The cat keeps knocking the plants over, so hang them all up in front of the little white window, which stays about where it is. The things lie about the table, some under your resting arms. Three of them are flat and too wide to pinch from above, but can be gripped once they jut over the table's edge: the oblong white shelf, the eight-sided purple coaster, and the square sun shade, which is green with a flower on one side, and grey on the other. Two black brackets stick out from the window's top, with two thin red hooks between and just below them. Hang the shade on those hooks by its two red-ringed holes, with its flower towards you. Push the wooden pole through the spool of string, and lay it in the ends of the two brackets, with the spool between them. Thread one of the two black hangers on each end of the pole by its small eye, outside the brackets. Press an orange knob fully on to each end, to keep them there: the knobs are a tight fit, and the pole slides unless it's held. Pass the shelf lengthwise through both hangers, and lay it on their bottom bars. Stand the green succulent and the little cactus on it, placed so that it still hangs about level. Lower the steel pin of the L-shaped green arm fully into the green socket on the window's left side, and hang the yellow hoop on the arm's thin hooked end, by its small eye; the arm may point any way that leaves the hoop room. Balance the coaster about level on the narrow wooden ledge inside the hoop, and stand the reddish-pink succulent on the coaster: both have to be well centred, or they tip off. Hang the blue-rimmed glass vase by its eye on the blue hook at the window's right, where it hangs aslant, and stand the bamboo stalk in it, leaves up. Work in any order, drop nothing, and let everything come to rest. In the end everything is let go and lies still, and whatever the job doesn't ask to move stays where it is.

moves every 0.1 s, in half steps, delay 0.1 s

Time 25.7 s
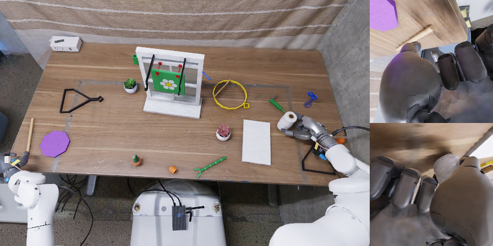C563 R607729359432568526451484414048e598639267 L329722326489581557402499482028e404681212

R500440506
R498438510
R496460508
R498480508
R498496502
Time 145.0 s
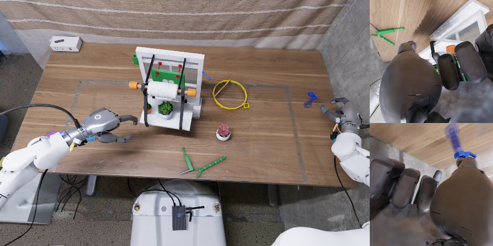C563 R648709375475567570406501465037e609621257 L449695333549586511539467586042e364647233

L594540412518552545500
L609548439514552543495
L616554459512552541500e539562600
L623556476509548532500e567592611
L630552492509544526500
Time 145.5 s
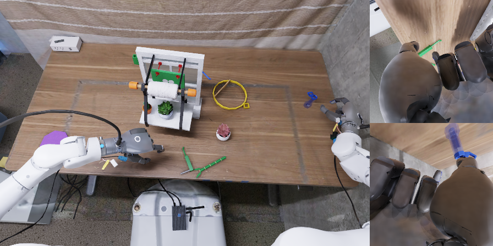C563 R648709375475567570406501465037e609621257 L473710318517598508581482556034e370651247

L624558506507538522500
L621562512505534516500
L599556513503524512500
L577548510502518508500
L542526506502510504500
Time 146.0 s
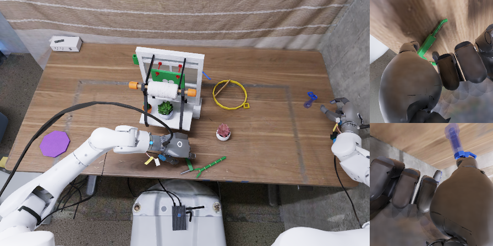C563 R648709375475567570406501465037e609621257 L497725321505599511594492534034e389665267

L516510499
hold
hold
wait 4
L498516510500496500500
L497532518500494500500
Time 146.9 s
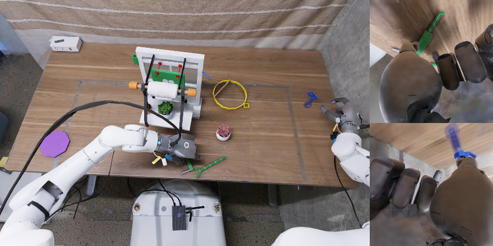C563 R648709375475567570406501465037e609621257 L499727322504599511594492533034e394667270

L497536514
L498530508
L498520506
L498514506
L502512500500498500484
